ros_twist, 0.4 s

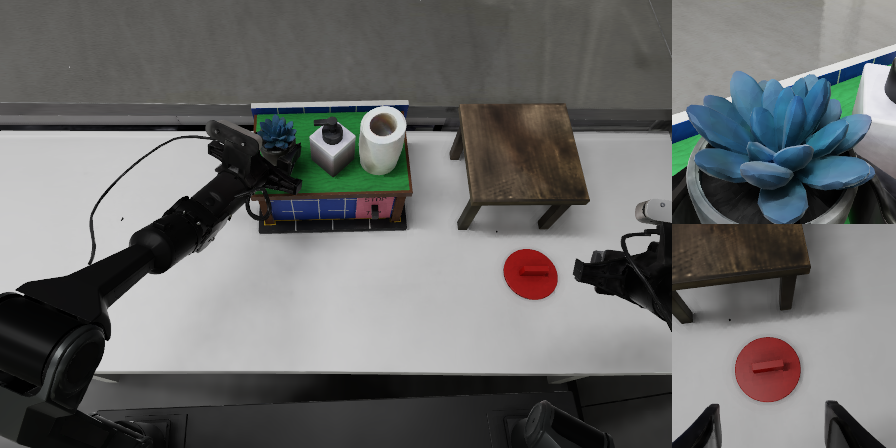R 202 -358 283, 59 -10 -80, -17 -99 0, 45. L 449 91 199, 82 -46 -34, -49 -87 0, 59. Camera 3 5 849, 42 -1 -91, -2 -100 0

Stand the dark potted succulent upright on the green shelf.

right_twist: {linear: {x: 0.000, y: 0.000, z: 0.000}, angular: {x: 0.00, y: 0.00, z: 0.00}}
right_gripper: {position: 0.045}
left_twist: {linear: {x: 0.002, y: -0.001, z: -0.023}, angular: {x: 0.00, y: 0.00, z: 0.00}}
left_gripper: {position: 0.018}
